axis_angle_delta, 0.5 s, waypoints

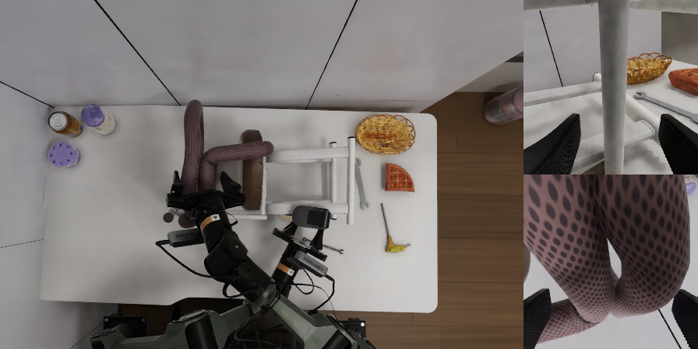R 426 65 324, 69 33 -64, -4 90 43, 99. L 325 -208 105, 89 -46 -7, -46 -88 -14, 61. Camera 370 -73 1171, 8 0 -100, 2 -100 0

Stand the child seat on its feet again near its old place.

right position: 2.0 1.1 -1.7; rotation: 0.51 0.77 0.38 2.5; gripper: 9.9
left position: 2.6 -0.8 -1.0; rotation: -0.10 -0.06 0.99 2.8; gripper: 6.2
